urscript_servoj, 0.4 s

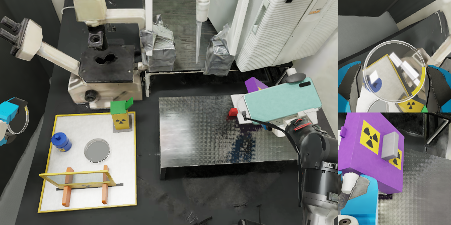R joints -21 55 -66 10 57 105, 316 -371 249, 67 -20 -71, -2 -97 25, 17. L joints 29 71 -79 -14 57 100, 396 380 222, 71 5 -71, 64 -46 61, 97. Camera -3 10 856, 50 -12 -86, -14 -99 6
servoj([-0.3669, 0.9588, -1.1518, 0.1669, 0.9931, 1.8301]) # right
rq_move(225) # right
servoj([0.5037, 1.2473, -1.3861, -0.2434, 0.9884, 1.7439]) # left
rq_move(86) # left

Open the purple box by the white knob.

servoj([-0.5035, 1.0056, -1.2206, 0.1755, 0.9798, 1.6225]) # right
rq_move(236) # right
rq_move(93) # left
